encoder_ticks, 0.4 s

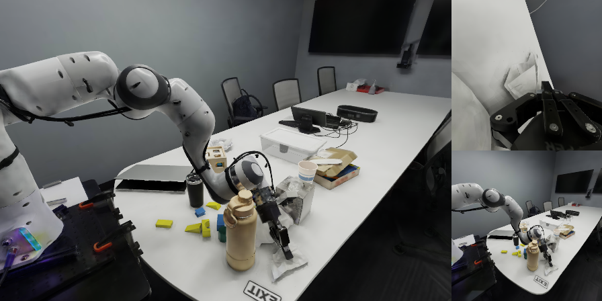R joints -2 77 -27 -77 -44 140 -126, 575 -406 37, -17 -78 -61, -37 -52 77, 0. Camera 125 -645 640, 57 69 -44, 76 -65 -2
2024,2925,1736,1177,1545,3639,612,0

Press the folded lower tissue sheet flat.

2020,2929,1736,1185,1546,3630,606,0
